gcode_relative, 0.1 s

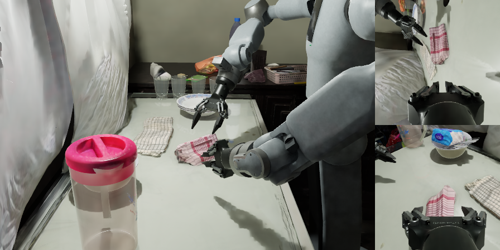R 410 -6 81, 39 58 -71, 78 -63 -9, 89. L 393 237 101, 51 -75 -42, -24 34 -91, 15. Camera 359 1105 553, 8 -92 -38, -100 -9 0

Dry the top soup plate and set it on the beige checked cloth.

T1 G91 G1 X2.7 Y0.4 Z-6.4 A1.2 B1.6 C-1.4 S87.7
T2 G91 G1 X0.0 Y0.0 Z0.0 A0.0 B0.0 C0.0 S16.0
